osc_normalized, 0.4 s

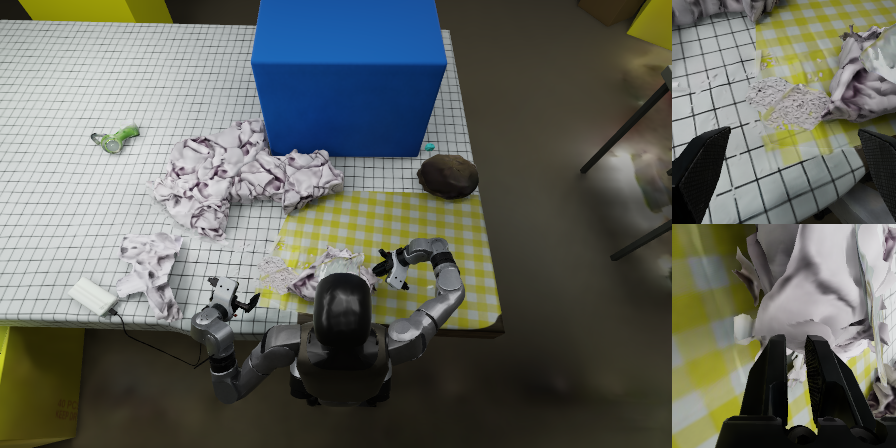R 254 -101 96, -14 67 -73, 30 73 62, 10. L 164 274 188, 74 -34 -58, -39 -92 5, 82. Camera -161 19 1190, 47 1 -88, 2 -100 1

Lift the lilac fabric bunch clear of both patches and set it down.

[-0.030, 0.067, 0.125, -0.088, 0.210, -0.192, 1.00, 0.000, 0.000, 0.000, 0.000, 0.000, 0.000, -1.00]
